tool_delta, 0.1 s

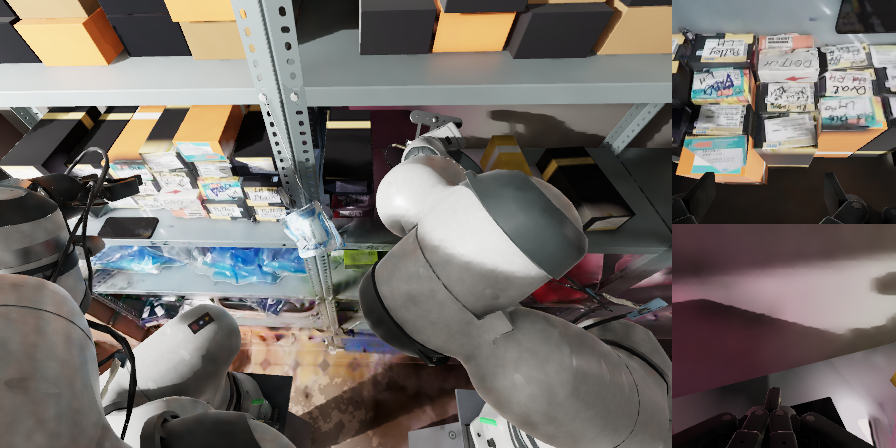R 252 614 711, 29 55 78, 94 0 -35, 0. L -450 432 431, 7 54 84, -100 0 8, 89. Camera 711, -3 81 58, 100 4 0

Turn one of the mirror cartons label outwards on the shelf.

R505489534500500500500
